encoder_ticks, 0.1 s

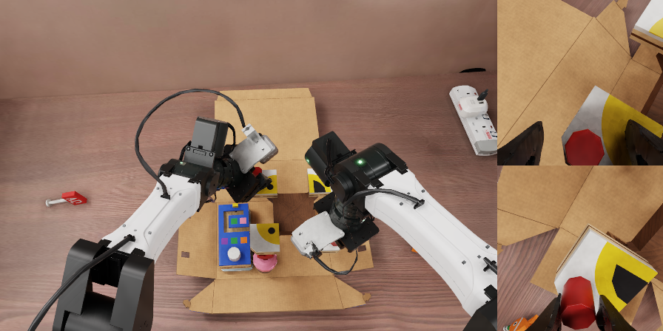R joints 28 96 82 -76 0 -94, 263 -115 156, -2 -1 -100, 87 49 -2, 21. L joints -20 106 72 -20 27 31, 416 27 137, 36 -60 -71, -85 -52 1, 56. Camera 10 55 898, 49 -1 -87, -4 -100 -1
2362,3141,2978,1178,2046,981,21,1820,3249,2872,1817,2358,2397,56

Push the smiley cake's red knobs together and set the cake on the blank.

2361,3138,2982,1180,2045,980,0,1820,3249,2873,1817,2358,2397,52
